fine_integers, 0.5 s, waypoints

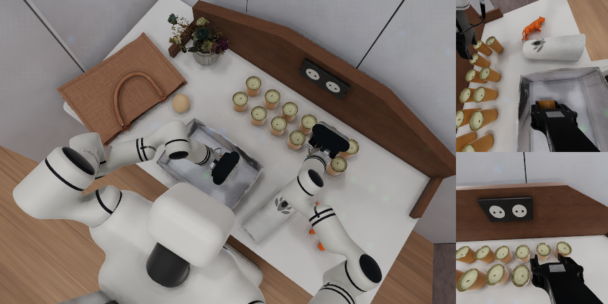R 508 -114 107, 68 0 -74, 0 -100 0, 60. L 275 83 31, 24 -31 -92, -96 3 -26, 48. Camera 76 -66 1118, 22 17 -96, 59 -81 -1
50784,-11380,10728,-29257,-3,-11395,5960,27470,8327,3075,20714,-22291,6233,4816

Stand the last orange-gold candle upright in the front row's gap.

50800,-11368,10747,-29258,5,-11403,6091,27546,8429,6400,22151,-20464,5728,3672
